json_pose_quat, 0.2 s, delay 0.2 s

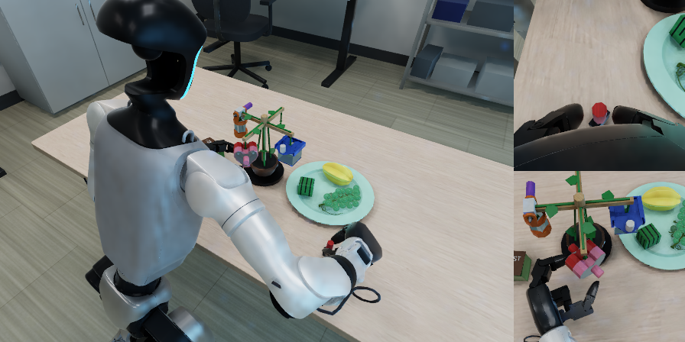R 215 -257 55, -7 71 -70, 100 9 0, 29, tips -34 66 133, -35 101 126, -59 42 53. L 245 64 120, 73 -68 1, 68 73 -1, 61, tips 29 48 119, 30 118 123, 54 44 49. Camera -220 -413 694, 55 48 -68, 66 -75 0
{"right": {"position": [0.215, -0.257, 0.055], "rotation": [0.285, -0.623, -0.681, -0.258], "gripper": 0.029, "thumb": [-0.034, 0.066, 0.133], "index": [-0.035, 0.101, 0.126], "middle": [-0.059, 0.042, 0.053]}, "left": {"position": [0.245, 0.064, 0.120], "rotation": [0.659, 0.257, 0.656, -0.262], "gripper": 0.061, "thumb": [0.029, 0.048, 0.119], "index": [0.030, 0.118, 0.123], "middle": [0.054, 0.044, 0.049]}}

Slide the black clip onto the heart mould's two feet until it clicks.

{"right": {"position": [0.215, -0.254, 0.053], "rotation": [0.287, -0.621, -0.681, -0.260], "gripper": 0.035}, "left": {"position": [0.257, 0.055, 0.120], "rotation": [0.656, 0.267, 0.652, -0.272], "gripper": 0.066}}
